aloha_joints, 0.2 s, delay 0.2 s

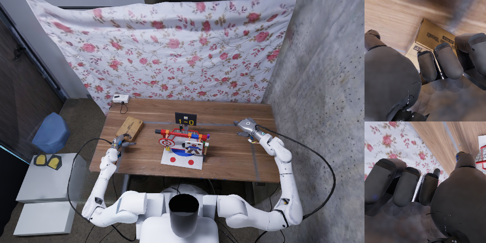R joints -78 -66 35 -108 -25 35 24, 520 -345 322, 40 12 -91, -86 -27 -42, 41, tips -43 -135 237, -42 -187 237, -13 -139 139, 5 -144 129, 24 -149 124. L joints 71 53 -4 -99 4 15 -10, 544 412 77, 25 -55 -80, 73 65 -22, 82, tips -68 121 227, -69 218 226, -25 148 130, -6 152 122, 13 163 111. Camera -184 -19 1426, 56 3 -82, 3 -100 -1
[1.248, 0.921, -0.065, -1.719, 0.068, 0.267, -0.183, 0.86, -0.068, 0.121, 0.227, -0.069, 0.218, 0.226, -0.025, 0.148, 0.130, -0.006, 0.152, 0.122, 0.013, 0.163, 0.111, -1.360, -1.150, 0.605, -1.878, -0.431, 0.605, 0.423, 0.44, -0.043, -0.135, 0.237, -0.042, -0.187, 0.237, -0.013, -0.139, 0.139, 0.005, -0.144, 0.129, 0.024, -0.149, 0.124]

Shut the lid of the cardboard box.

[1.344, 0.972, -0.222, -1.883, 0.013, 0.380, -0.256, 0.88, -0.068, 0.122, 0.227, -0.069, 0.217, 0.226, -0.025, 0.148, 0.130, -0.006, 0.152, 0.122, 0.013, 0.163, 0.111, -1.360, -1.150, 0.605, -1.878, -0.431, 0.605, 0.423, 0.47, -0.043, -0.136, 0.237, -0.042, -0.186, 0.237, -0.013, -0.139, 0.139, 0.005, -0.144, 0.129, 0.024, -0.149, 0.124]
